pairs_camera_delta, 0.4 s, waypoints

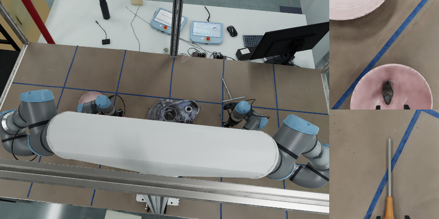R 442 114 1700, -2 42 91, 94 -30 16, 36. L -327 74 1694, 9 39 92, 83 -54 15, 35. Camera 1645, 2 -42 -91

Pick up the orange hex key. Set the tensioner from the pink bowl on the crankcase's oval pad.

R: position x=-5 y=+14 z=+49 rotation rx=+0.0 ry=-0.1 rz=+0.0 grip=-1 | L: position x=-6 y=+14 z=+41 rotation rx=+0.6 ry=+2.7 rz=-2.0 grip=+1
